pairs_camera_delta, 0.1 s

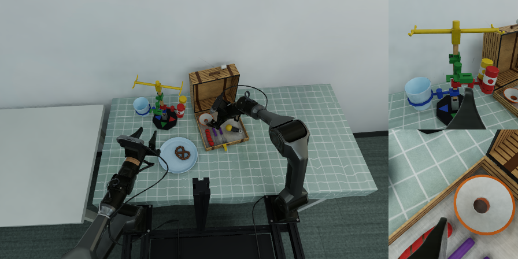R 91 -60 1073, -55 12 83, 47 -77 43, 89. L -172 11 829, 26 -76 59, 96 24 -11, 49. Camera 981, -2 -50 -87

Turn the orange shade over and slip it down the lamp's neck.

R: position x=-10 y=+3 z=+14 rotation rx=+0.0 ry=-0.1 rz=-0.2 grip=+1 | L: position x=+0 y=+0 z=+0 rotation rx=+0.0 ry=+0.1 rz=+0.0 grip=+1
